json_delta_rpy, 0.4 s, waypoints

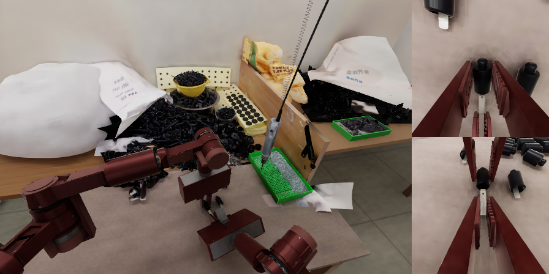R 508 -26 27, 69 34 -64, 44 -90 0, 6. L 569 4 21, -1 0 -100, 45 -89 0, 19. Base. Camera 179 1 641, 77 0 -64, 0 -100 0

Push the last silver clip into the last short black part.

{"right": {"position": {"x": 12.9, "y": 4.5, "z": -0.4}, "rotation": {"roll": 0.0, "pitch": 0.0, "yaw": -0.1}, "grip": 0.00}, "left": {"position": {"x": -0.2, "y": -0.1, "z": 0.2}, "rotation": {"roll": 0.0, "pitch": 0.1, "yaw": -0.1}, "grip": 0.13}}
